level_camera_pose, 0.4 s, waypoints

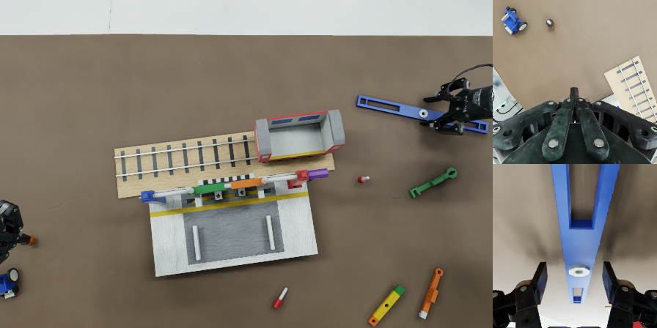R 484 857 271, -50 86 12, -22 1 -98, 60. L -387 614 -37, 0 100 0, 37 0 93, 0. Camera 873, 1 99 15, 100 -1 0
R621714318450586512478501402060 L403654241500600500537500593000

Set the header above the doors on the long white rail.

R621714317452587511479500402060
